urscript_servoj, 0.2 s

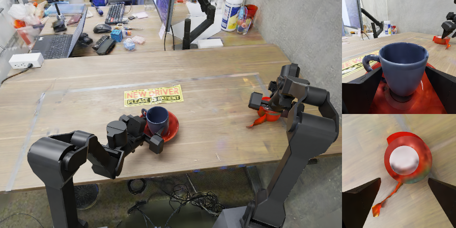R joints -28 111 77 -31 0 0, 394 -462 56, 36 -20 -91, -48 -88 0, 86. L joints -26 112 32 68 18 4, 378 8 79, 70 -68 -21, -70 -71 -1, 73. Camera -120 15 723, 64 -9 -76, -14 -99 0
servoj([-0.4922, 1.9401, 1.3359, -0.5486, 0.0080, 0.0034]) # right
rq_move(0) # right
servoj([-0.4485, 1.9594, 0.5510, 1.1896, 0.3159, 0.0778]) # left
rq_move(37) # left

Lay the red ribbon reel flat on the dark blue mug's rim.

servoj([-0.4950, 1.9584, 1.3293, -0.5252, 0.0099, 0.0086]) # right
rq_move(1) # right
rq_move(156) # left
